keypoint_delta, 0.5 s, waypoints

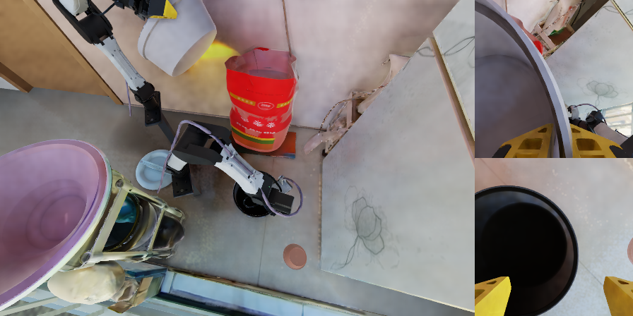R 105 795 196, 27 94 19, 58 0 -81, 73. L -182 268 552, 88 47 -1, 31 -61 -73, 7. Camera 1050, -4 90 44, 100 5 0

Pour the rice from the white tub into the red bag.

R500500500497500504503500497 L500571469474544552469530541
